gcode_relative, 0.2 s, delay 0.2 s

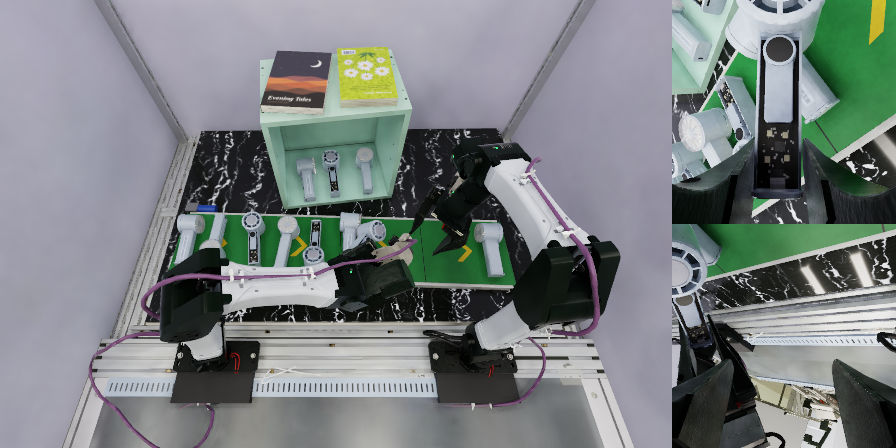R 230 -187 189, -8 38 -92, -53 -80 -29, 68. L 212 -18 135, 80 -11 -59, -54 -56 -62, 30. Camera -117 8 853, 51 1 -86, 1 -100 -1

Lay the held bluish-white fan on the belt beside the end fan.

T1 G91 G1 X0.5 Y22.2 Z10.7 A3.2 B4.6 C-2.0 S68.8
T2 G91 G1 X-2.9 Y6.2 Z7.8 A7.0 B-0.2 C-3.9 S0.0
